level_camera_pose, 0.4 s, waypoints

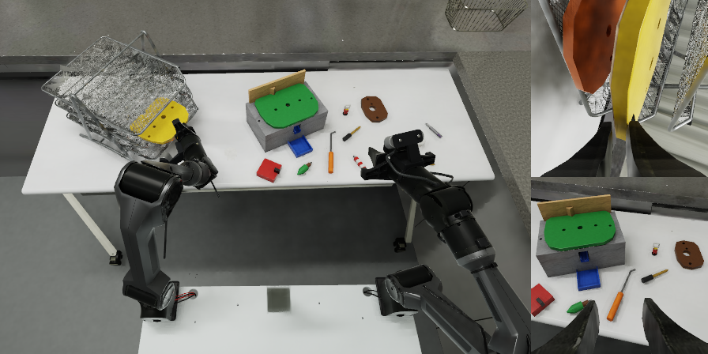R 265 610 408, -22 48 85, 97 -1 26, 32. L -234 777 593, -38 29 88, -31 -93 18, 12. Camera 895, 1 87 49, 100 -1 0
R566652352478548585597499526032 L442694398462529588469407518012

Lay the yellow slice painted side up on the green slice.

R566652352477549584596500526032 L442694398462529588469407518031
